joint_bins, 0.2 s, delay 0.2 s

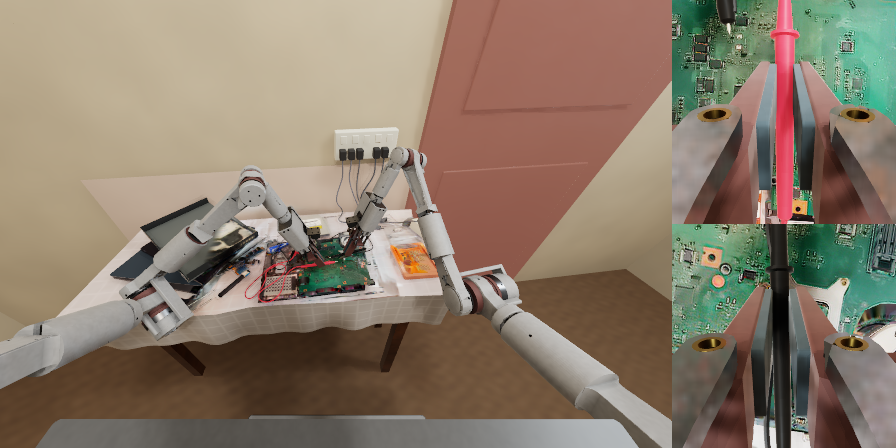R joints 160 -101 -96 -51 28 121 -79, 614 -38 55, -11 37 -92, 96 28 0, 7. L joints -137 -86 141 -104 -51 101 8, 561 50 63, 8 -40 -92, -98 -17 -1, 7. Torso joints 355. Base. Head 0 39. Camera 110 0 579, 77 0 -64, 0 -100 0

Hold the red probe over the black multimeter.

130 128 129 130 128 129 129 0 124 129 125 131 124 130 131 0 128 128 128 128 128 128
